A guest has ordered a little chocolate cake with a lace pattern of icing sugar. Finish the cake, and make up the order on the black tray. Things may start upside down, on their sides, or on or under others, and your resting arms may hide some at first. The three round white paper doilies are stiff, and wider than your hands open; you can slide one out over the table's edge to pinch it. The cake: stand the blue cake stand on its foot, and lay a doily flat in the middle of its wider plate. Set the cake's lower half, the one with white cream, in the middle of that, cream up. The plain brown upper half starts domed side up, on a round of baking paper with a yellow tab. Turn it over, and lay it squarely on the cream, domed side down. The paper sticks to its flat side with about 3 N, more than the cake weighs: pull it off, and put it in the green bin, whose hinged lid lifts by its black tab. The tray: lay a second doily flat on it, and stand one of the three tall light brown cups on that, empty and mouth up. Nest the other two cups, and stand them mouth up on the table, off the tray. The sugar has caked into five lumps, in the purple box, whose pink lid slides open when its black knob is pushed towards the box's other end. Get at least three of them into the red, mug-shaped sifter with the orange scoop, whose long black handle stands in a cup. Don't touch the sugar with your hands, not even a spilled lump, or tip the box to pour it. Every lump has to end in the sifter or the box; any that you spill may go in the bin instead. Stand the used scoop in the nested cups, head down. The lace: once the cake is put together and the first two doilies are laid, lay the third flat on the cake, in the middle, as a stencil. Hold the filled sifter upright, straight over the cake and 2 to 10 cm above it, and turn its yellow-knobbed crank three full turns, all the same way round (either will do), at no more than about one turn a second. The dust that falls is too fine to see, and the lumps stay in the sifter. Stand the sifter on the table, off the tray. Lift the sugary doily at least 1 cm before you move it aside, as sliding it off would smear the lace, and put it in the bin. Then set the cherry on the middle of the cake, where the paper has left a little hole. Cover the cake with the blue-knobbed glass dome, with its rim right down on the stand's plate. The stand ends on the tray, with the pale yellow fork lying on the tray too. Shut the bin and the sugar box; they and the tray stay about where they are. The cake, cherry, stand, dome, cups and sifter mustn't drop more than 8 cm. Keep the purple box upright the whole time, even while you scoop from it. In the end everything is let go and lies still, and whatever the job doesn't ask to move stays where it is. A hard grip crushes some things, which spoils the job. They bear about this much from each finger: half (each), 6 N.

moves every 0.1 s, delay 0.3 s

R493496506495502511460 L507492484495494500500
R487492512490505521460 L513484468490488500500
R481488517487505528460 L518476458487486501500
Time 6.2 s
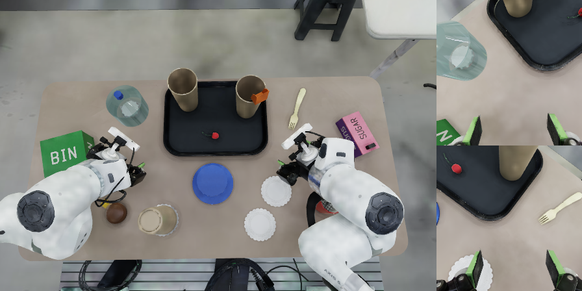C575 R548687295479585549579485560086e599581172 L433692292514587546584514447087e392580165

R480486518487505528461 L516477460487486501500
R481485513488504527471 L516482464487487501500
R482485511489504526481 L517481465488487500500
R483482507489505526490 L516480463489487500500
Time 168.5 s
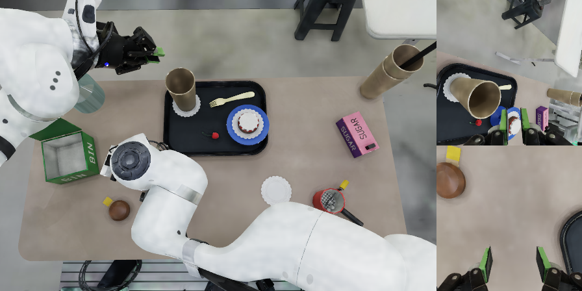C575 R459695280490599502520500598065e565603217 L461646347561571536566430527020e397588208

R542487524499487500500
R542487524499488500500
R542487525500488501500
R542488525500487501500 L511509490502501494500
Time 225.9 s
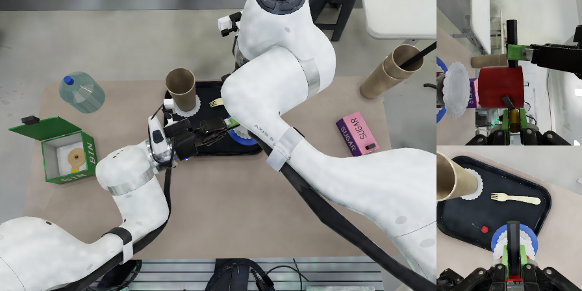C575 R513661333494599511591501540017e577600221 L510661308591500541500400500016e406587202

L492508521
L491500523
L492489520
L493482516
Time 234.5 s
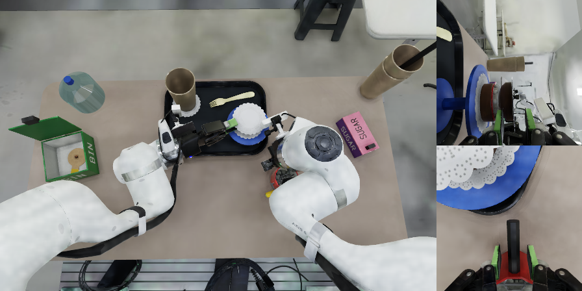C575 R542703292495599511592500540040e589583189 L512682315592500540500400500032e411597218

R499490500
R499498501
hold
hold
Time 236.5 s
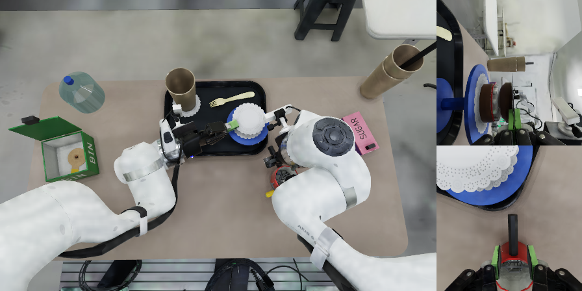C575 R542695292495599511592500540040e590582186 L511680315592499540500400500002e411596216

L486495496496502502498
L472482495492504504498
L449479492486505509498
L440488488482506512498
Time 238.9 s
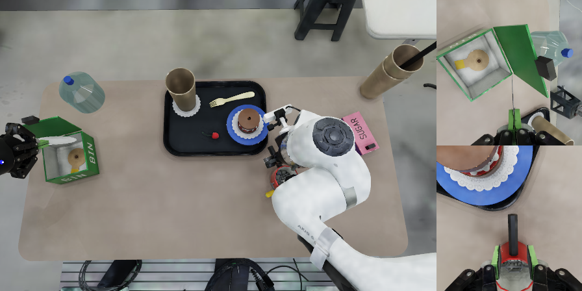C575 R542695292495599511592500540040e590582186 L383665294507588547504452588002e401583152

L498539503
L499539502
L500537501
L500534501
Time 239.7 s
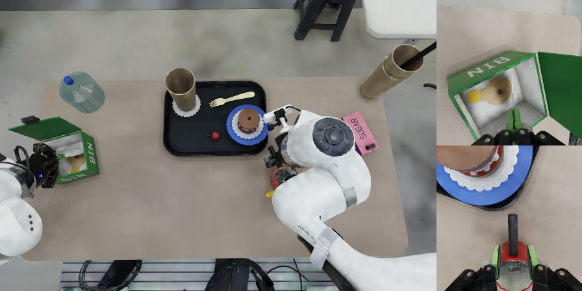C575 R542695292495599511592500540040e590582186 L380697293499587550498450587002e398580167

hold
hold
hold
hold
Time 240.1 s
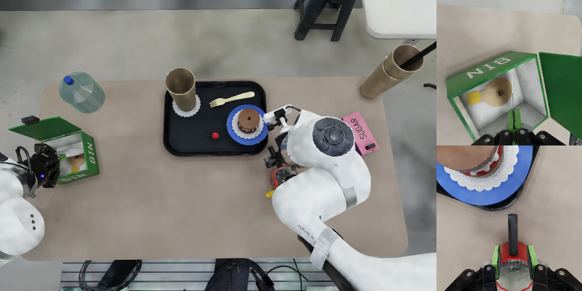C575 R542695292495599511592500540040e590582186 L380696293499586550499450586002e397580168

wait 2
L500500500500501500524
L500500500500501500524
L501480496500500500521
L501460491500500500512
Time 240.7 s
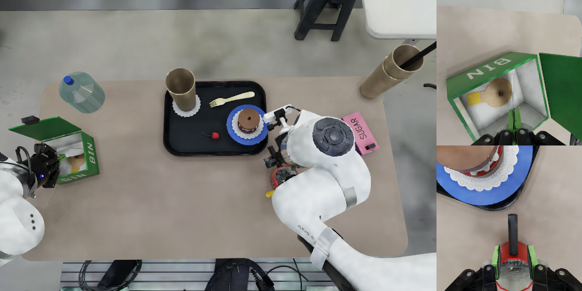C575 R542695292495599511592500540040e590582186 L379696293499586550499450586005e398580166

L500446488498503501500
L499450488497506501500
L499463500494514504500
L497470506492522506500
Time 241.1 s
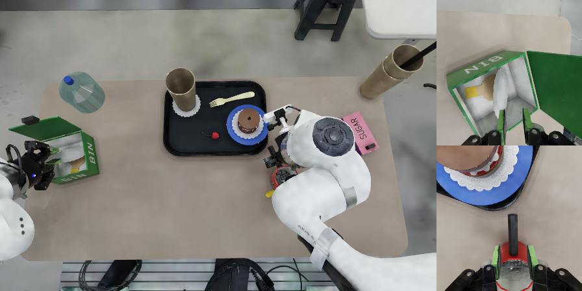C575 R542695292495599511592500540040e590582186 L380682291499586551501449586026e400581158

L496474511490525506500
L497474512490524505500
L498476513491523506500
L497476514492523506500
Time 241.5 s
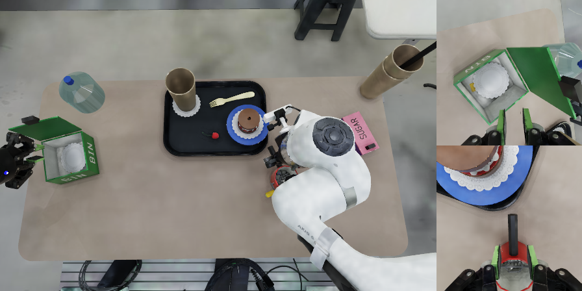C575 R542695292495599511592500540040e590582186 L379668293505591541529459587026e401582153

L496478517491524506500
L495479519490524506500
L495484523490524506500
L494487524491524506500
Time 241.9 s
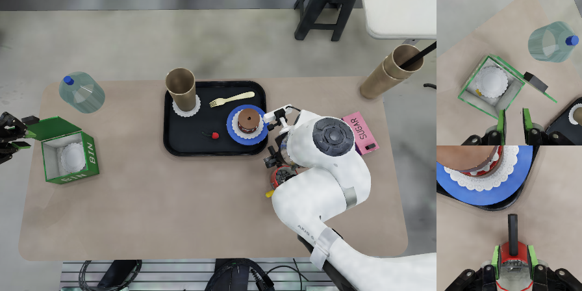C575 R542695292495599511592500540040e590582186 L378659298509596527561474575026e396581165

L493493525491523506500
L493497526491523506500
L494503525492522506500
L494506524492521506500
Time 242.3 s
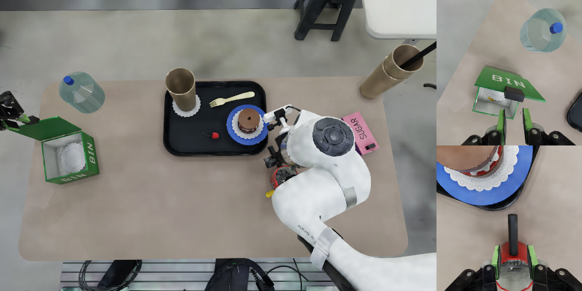C575 R542695292495599511592500540040e590582186 L375654310506599509587490548026e391581185

L496503512495512504500
L499498503498503501500
L499496496
L499498496
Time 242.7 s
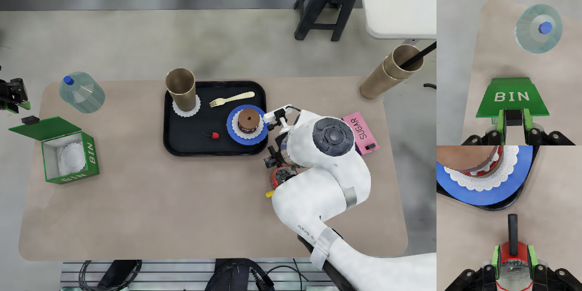C575 R542695292495599511592500540040e590582186 L374657318501600500596499527026e389584197

hold
hold
hold
hold
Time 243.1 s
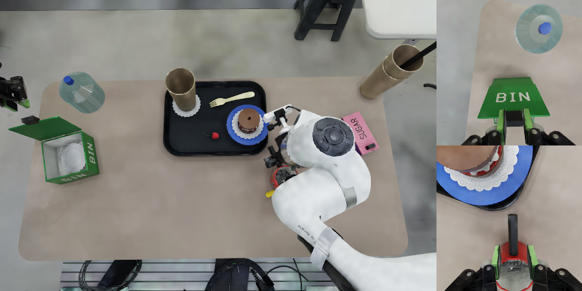C575 R542695292495599511592500540040e590582186 L373656317501600500596499527026e388584198

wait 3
L501516499500500500474
L501532498500500500474
L502539494501500501478
L503532490501500501488
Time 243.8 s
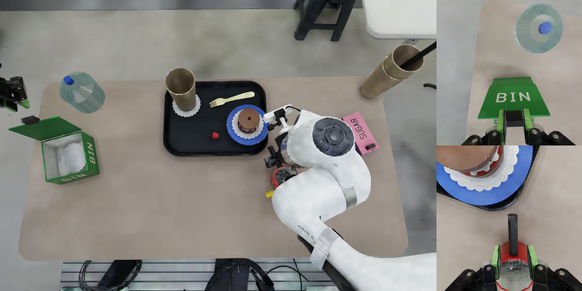C575 R542695292495599511592500540040e590582186 L373659316501600500596499527017e388584198

L507516474
L510509462
L511510458
L510515463
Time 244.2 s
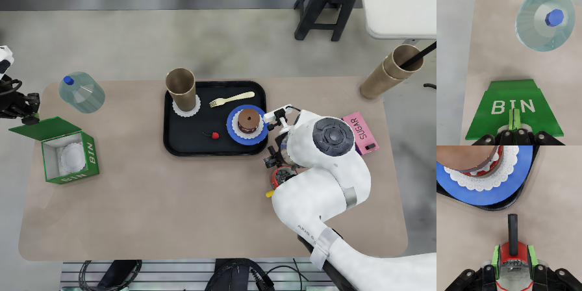C575 R542695292495599511592500540040e590582186 L375671312500600500596500527000e389583193

L509525469
L508528472
L508533475
L506536479
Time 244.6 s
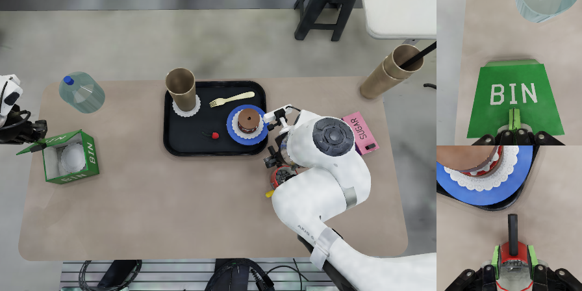C575 R542695292495599511592500540040e590582186 L379676296500600500596500527000e392580181

L505534484
L504528487
L504517492
L503511494
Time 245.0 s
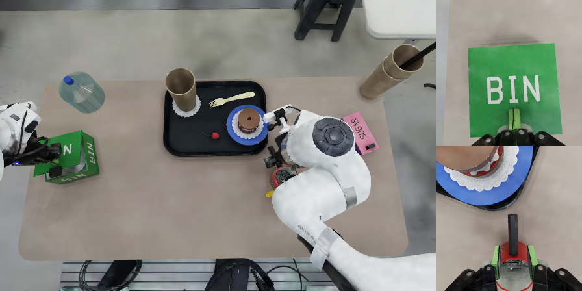C575 R542695292495599511592500540040e590582186 L382692286500600500596500527000e393580176

L502507497
L501507497
L501504499
L501502500
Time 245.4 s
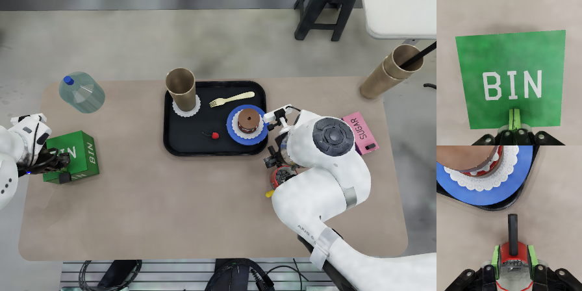C575 R542695292495599511592500540040e590582186 L382696283500600500596500527000e393580176

L501502500
L501502500
L501502500
L501502500
L501502500
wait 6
R507487497 L504483501500502499500
R514474494 L507464503500504499500
R526471489 L528468509503513498500
R532480485 L545490513504522497500
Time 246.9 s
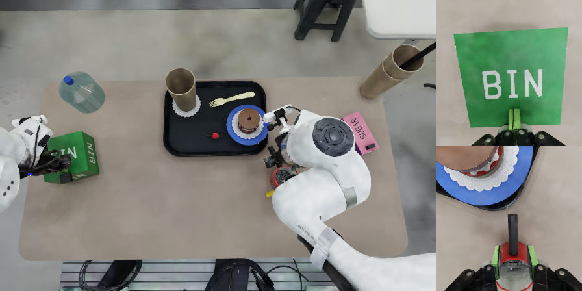C575 R542694292495599511592500540040e591582183 L383696283500600501597500526000e393580175

R535490485 L560514516505527495500
R534488485 L556511519506527495500
R533485484 L552504518506526495500
R535485484 L551504516505524495500
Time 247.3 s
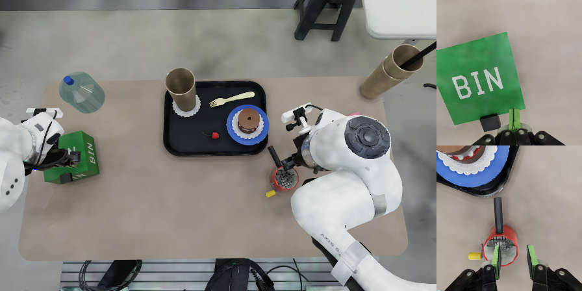C575 R555685288496599511592500540040e594581173 L400691288505600505600495497000e394580174

R535486485 L549507517505523495500
R535486485 L548506517505523495500
R533487485 L548505516505523496500
R532487486 L548505517505523496500
